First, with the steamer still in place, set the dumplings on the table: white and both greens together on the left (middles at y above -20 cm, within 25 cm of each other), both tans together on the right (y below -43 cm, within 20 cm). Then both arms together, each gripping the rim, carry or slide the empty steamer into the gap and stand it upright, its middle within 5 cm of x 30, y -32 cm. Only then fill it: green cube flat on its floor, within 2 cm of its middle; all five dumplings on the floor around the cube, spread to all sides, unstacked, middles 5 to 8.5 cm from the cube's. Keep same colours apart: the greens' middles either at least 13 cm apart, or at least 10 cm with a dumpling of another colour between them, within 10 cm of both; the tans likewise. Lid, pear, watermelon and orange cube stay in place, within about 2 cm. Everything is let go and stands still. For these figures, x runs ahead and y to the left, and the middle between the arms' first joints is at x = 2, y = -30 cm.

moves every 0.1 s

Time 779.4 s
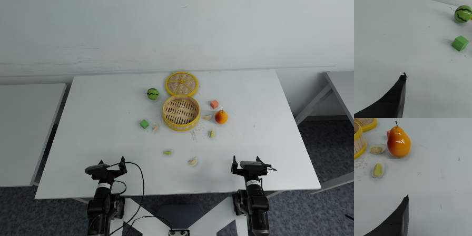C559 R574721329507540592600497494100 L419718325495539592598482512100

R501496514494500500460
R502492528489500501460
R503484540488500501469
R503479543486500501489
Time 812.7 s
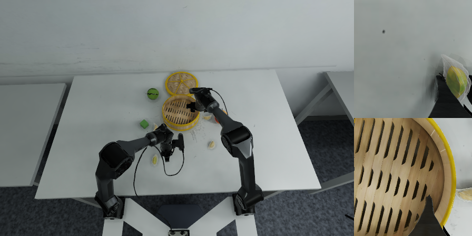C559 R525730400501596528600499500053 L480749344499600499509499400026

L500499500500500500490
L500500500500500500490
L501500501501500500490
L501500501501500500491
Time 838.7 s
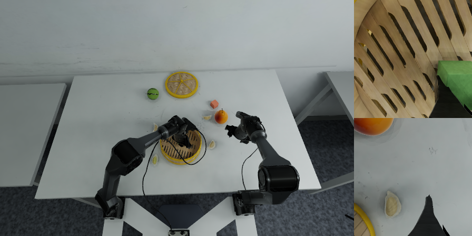C559 R568726356500598518588509453053 L498740355506600505570499429027

L500503500
L500502500
L500502500
hold
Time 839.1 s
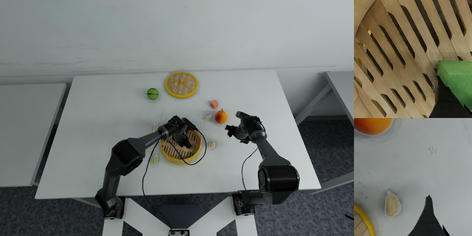C559 R568726356500598518588509453053 L498741355506600505570500429027

hold
L501501500501500500527
L500501500500500500527
L500500500500500500516
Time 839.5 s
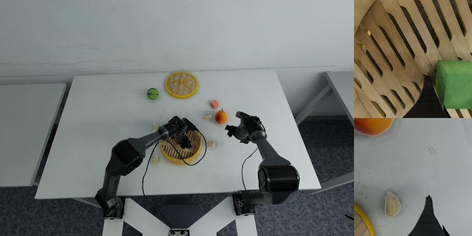C559 R568726356500598518588509453053 L499741355506600506570500429052

hold
L498487500
L496474501
L487466501501500499500
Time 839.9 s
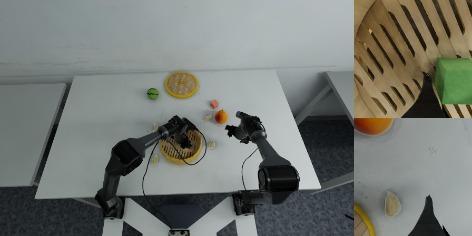C559 R568726356500598518588509453053 L498739355505600505570500429053

L480460503502500498500
L471467504503499497500
L464476504
L460485503
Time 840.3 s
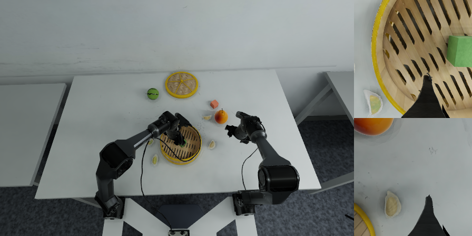C559 R568726356500598518588509453053 L489729356507599508571501430053

L461488503501500498500
L461491503502500497500
L462493504503499496500
L463496504503499496500
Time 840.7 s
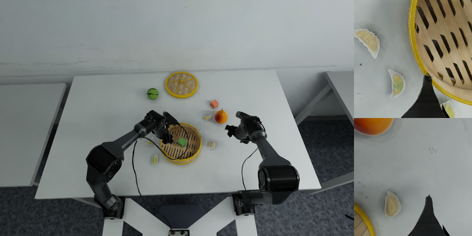C559 R568726356500598518588509453053 L475728356508599509571501430053

L464497504502499496500
L464500504502499496500
L465501504502499496500
L477500503502500497500
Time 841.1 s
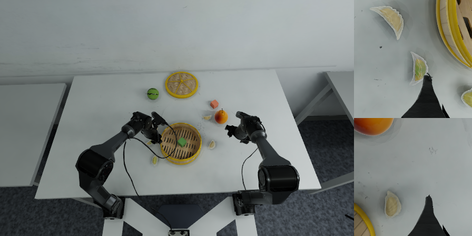C559 R568726356500598518588509453053 L463729357510599511572500431053

L481503502502500497500
L482505502502500497500
L483506502502500497500
L488503502502500498500
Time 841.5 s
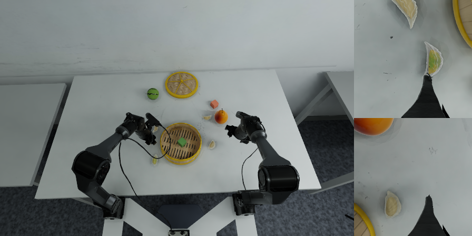C559 R568726356500598518588509453053 L456732357511599511572500431053

L494504502502499498500
L496505502502499497500
L497506502502499497500
L498506501
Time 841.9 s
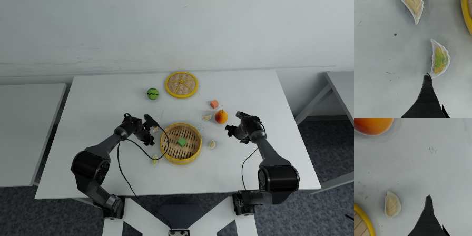C559 R568726356500598518588509453053 L455734358512598513572500431053

L498506501
L498506501
L498507501
L499506501
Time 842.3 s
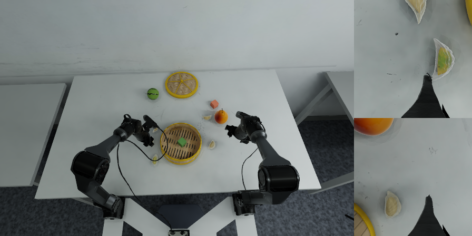C559 R568726356500598518588509453053 L454736358512598514572501431053

L499504501
hold
hold
hold
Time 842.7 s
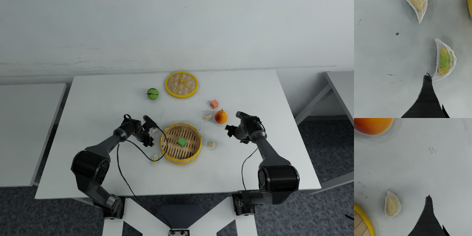C559 R568726356500598518588509453053 L454737358512598514572501431053

hold
hold
L502509501500501499500
L503516503
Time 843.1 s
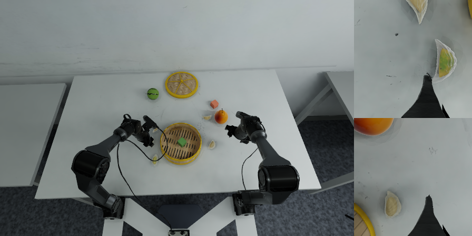C559 R568726356500598518588509453053 L454738358513598514572500431053

L503519503500503500500
L503517504
L503513503
L503510502500502500500
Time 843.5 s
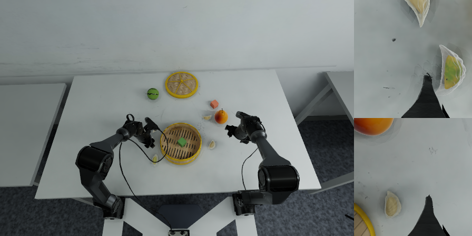C559 R568726356500598518588509453053 L454744359514598513571500430053

L503509502
L502509502
L502508502501502500500
L502508501
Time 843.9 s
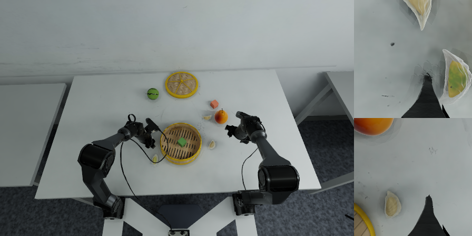C559 R568726356500598518588509453053 L455747360514598513570500429053

L502505501
L502503500
hold
hold
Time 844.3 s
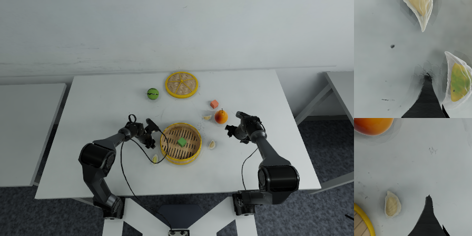C559 R568726356500598518588509453053 L455748360514598514570500428053

hold
L501500499499500500495
L501499499499500500495
L501499499500500500490
L501499500500500500490
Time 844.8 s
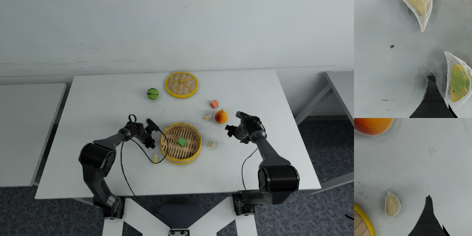C559 R568726356500598518588509453053 L455748360514598514570500428043

L501499500500501500490
L500499500500501500490
L500499500500500500490
L500499500500500500490
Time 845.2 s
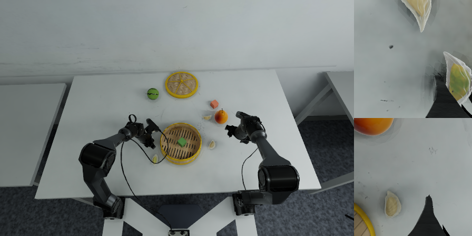C559 R568726356500598518588509453053 L455748360514598513569500428029

L500499500500500500490
L500499500500500500490
L500499501500500500490
L500499501500500500490
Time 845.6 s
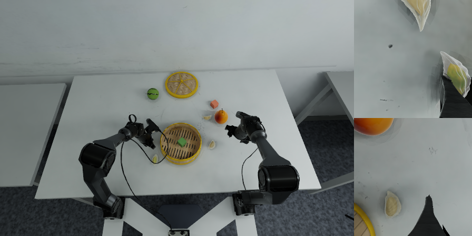C559 R568726356500598518588509453053 L455748360514598513569500428018

L500499501500500500491
L500499501500500500495
L500485501500499500495
L500470501500498500495
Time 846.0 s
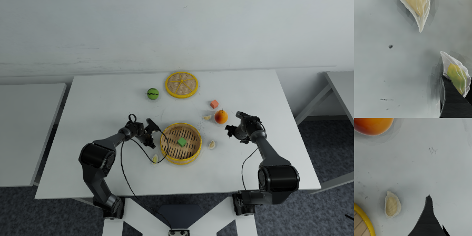C559 R568726356500598518588509453053 L455746360514598513570499428017

L503458502500494500505
L505454502501492500500
L512458503501490501500
L519463504500489501500
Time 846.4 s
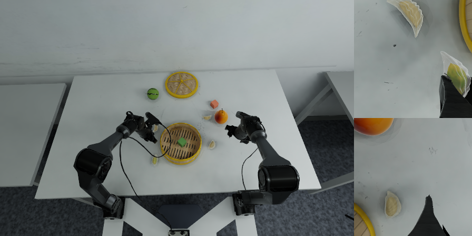C559 R568726356500598518588509453053 L459733361514598513576498435017

L528472506500489501500
L533480507500488501500
L537491508500488502500
L538498509500488502500
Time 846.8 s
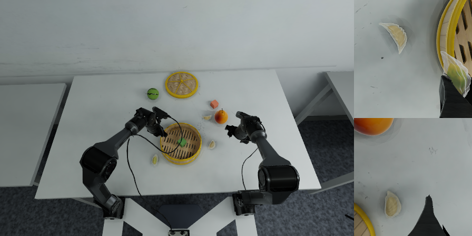C559 R568726356500598518588509453053 L471726363512598515583499444017

L539500509500488502500
L539501510500488501500
L539502510500488501500
L539504510501489501500
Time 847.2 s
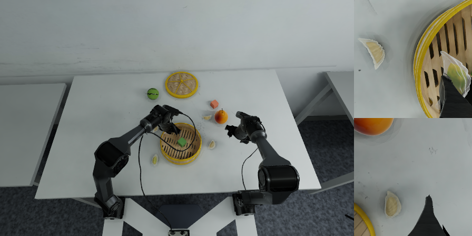C559 R568726356500598518588509453053 L485726366509598516589499455017

L539508510501489501500
L538511510501489501500
L524508507501492502500
L519512506501492502500
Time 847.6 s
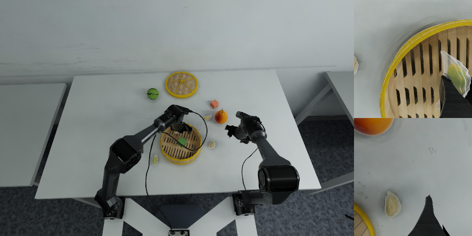C559 R568726356500598518588509453053 L497729369507598517593499464017

L516515506501492501500
L516517507501492501500
L511512505501495501500
L506511505502497501500
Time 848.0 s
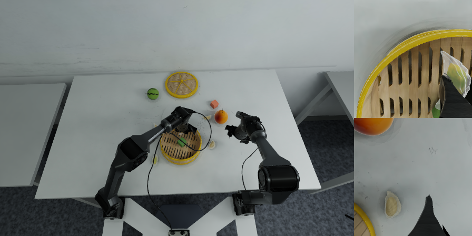C559 R568726356500598518588509453053 L501734369505598517596500471017

L502511504
L502511504
L502512504
L501513503501499500500
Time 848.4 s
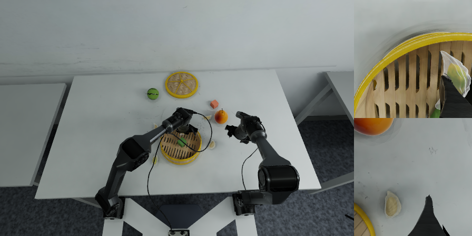C559 R568726356500598518588509453053 L502737370505598517596500472017

L501513503
L501513502
L500512502
L500509502
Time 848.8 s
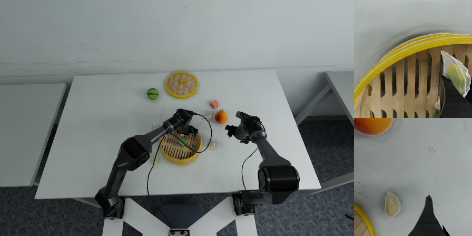C559 R568726356500598518588509453053 L503740370505598517596500473017

L500507502
L499505501
L499504501
L499503501
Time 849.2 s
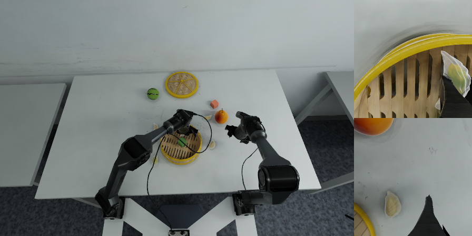C559 R568726356500598518588509453053 L503741370505598517596500473017

L499503502
L499502501
hold
hold
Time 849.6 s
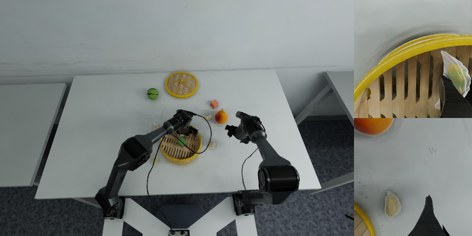C559 R568726356500598518588509453053 L503741371505598518596500473017

hold
hold
hold
L500499500500499500537
L500499500500499500537
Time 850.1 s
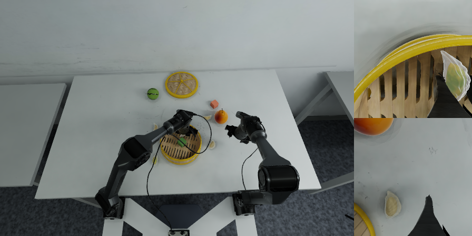C559 R568726356500598518588509453053 L503741371504598518596501473039

L500499500500500500525
L500499500500500500506
L500484500
L499470501500499500500
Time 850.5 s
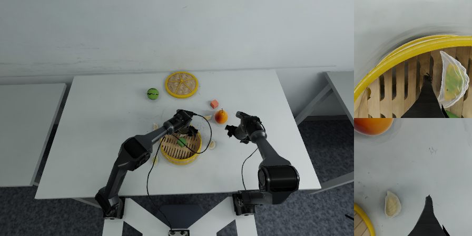C559 R568726356500598518588509453053 L503740371504598518597501474053

L491461503499497500500
L482457504499496499500
L471466507500495498500
L463476510500494497500
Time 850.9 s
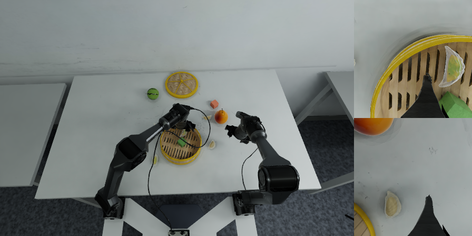C559 R568726356500598518588509453053 L497729372504598519597501478053

L458487510497493499500
L457494510494494501500
L457498509494494501500
L456499507494494501500
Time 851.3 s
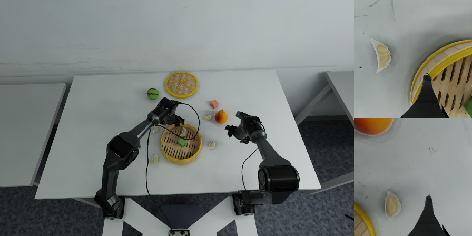C559 R568726356500598518588509453053 L483727376501599515599501485053

L457501506496494500500
L458502507496495500500
L472501505497497499500
L477504505498497498500
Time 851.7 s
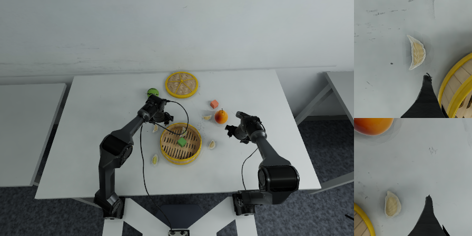C559 R568726356500598518588509453053 L470728379499599511600502491053

L478507505499496498500
L480508504499497498500
L486505504
L491506503499498499500
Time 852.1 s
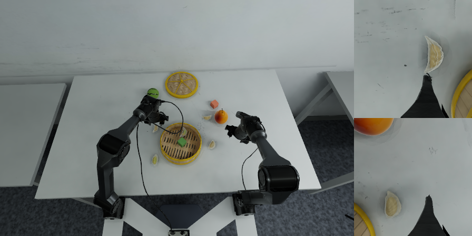C559 R568726356500598518588509453053 L464731380499599510600502494053

L495508502
L496510501499498499500
L496511500
L496512501499498499500
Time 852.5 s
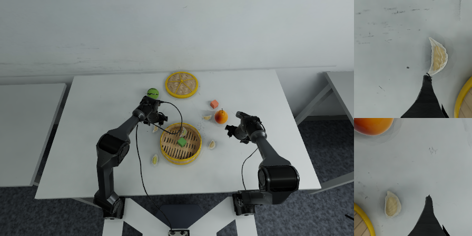C559 R568726356500598518588509453053 L463733380499599510600502495053

L496512501499497499500
L496512501498497499500
L496511500498497499500
L497508500
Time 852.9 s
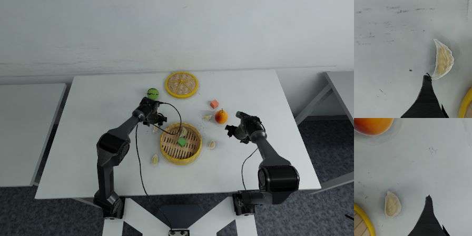C559 R568726356500598518588509453053 L462736380498600510600502496053

L499506500
L499504500
L500504500
L500503499
L500503499
L500503499
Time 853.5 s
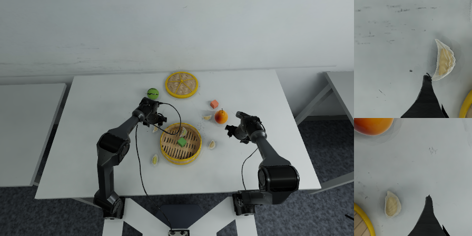C559 R568726356500598518588509453053 L462736380499600509600501497053

L499502500
hold
hold
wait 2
L501509501
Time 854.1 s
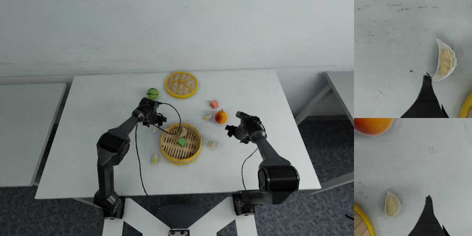C559 R568726356500598518588509453053 L461737380499600509600501498053

L501516502500501500500
L501520502
L501518502
L500514503501502500500
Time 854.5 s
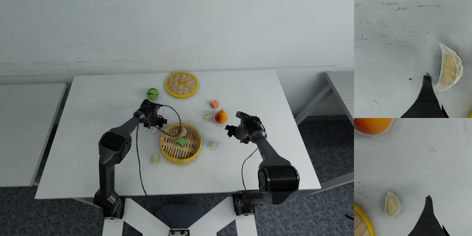C559 R568726356500598518588509453053 L462743381499600508600501497053

L500511503
L500510502
L500509502
L500509502
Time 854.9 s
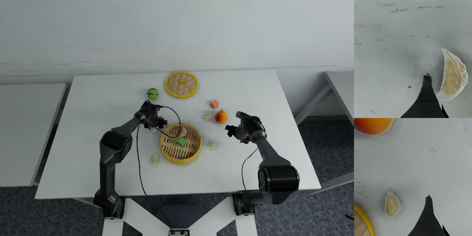C559 R568726356500598518588509453053 L462746381500600509600501497053

L500509502
L500506501
L499503500
hold
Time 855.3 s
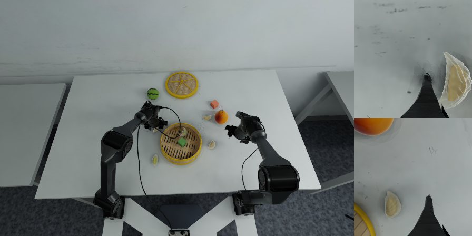C559 R568726356500598518588509453053 L462748381500600509600501497053

hold
hold
L500499501500502500495
L500499500500501500495
L500499500500501500490
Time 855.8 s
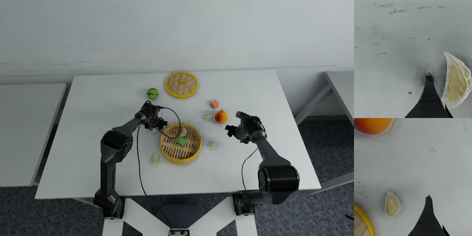C559 R568726356500598518588509453053 L462748381500600509600501496048

L500499500500500500490
L500499500500500500490
L500499500500500500490
L500499500500500500490
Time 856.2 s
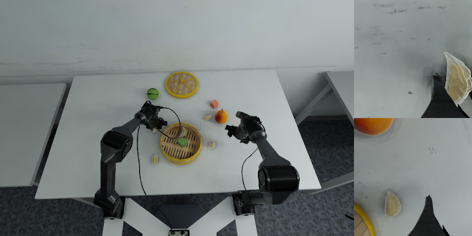C559 R568726356500598518588509453053 L462748381500600509600501496033

L500499500500500500490
L500499500500500500490
L500499500500500500490
L500499500500500500490
